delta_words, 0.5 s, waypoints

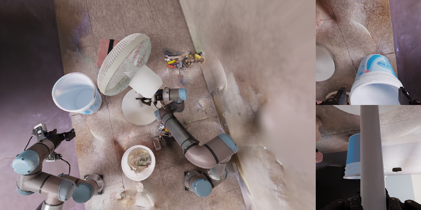R -54 1041 302, -96 26 2, -3 -4 -100, 37. L -444 944 65, 1 88 48, -100 1 -1, 88. Camera 1363, 8 97 23, 100 -8 0

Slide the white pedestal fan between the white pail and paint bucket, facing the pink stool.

R left 31 up 7 near 27 cw 8 close 37
